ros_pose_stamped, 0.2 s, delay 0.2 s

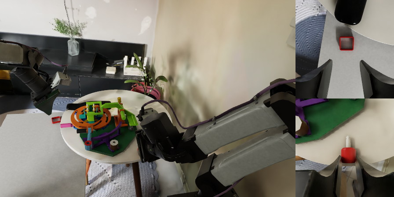R 205 -167 22, 79 22 -58, 27 -96 1, 24. L 472 171 25, 13 -47 -87, -97 -24 -1, 51. Camera -269 -20 560, 80 -24 -55, -21 -97 11
right_pose: {position: {x: 0.2053, y: -0.1672, z: 0.0217}, orientation: {x: -0.879, y: -0.126, z: -0.457, w: 0.057}}
right_gripper: {position: 0.0241}
left_pose: {position: {x: 0.4724, y: 0.1710, z: 0.0251}, orientation: {x: 0.761, y: -0.597, z: 0.203, w: 0.152}}
left_gripper: {position: 0.0514}

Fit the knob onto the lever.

right_pose: {position: {x: 0.2037, y: -0.1581, z: 0.0702}, orientation: {x: -0.895, y: -0.099, z: -0.429, w: 0.067}}
right_gripper: {position: 0.0000}
left_pose: {position: {x: 0.4722, y: 0.1707, z: 0.0252}, orientation: {x: 0.761, y: -0.597, z: 0.203, w: 0.152}}
left_gripper: {position: 0.0519}
